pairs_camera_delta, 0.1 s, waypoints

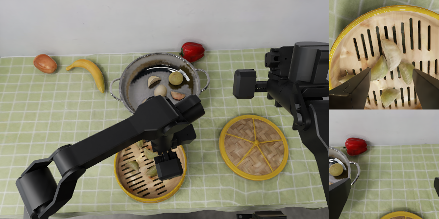R 245 -86 608, -1 -42 91, 100 -3 0, 86. L -8 115 710, 1 43 90, 26 87 -42, 44. Camera 806, -1 -42 -91

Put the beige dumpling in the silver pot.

R: position x=+0 y=+0 z=+0 rotation rx=+0.0 ry=+0.0 rz=-0.1 | L: position x=+0 y=+8 z=+18 rotation rx=+0.1 ry=-0.4 rz=-0.6 grip=-1
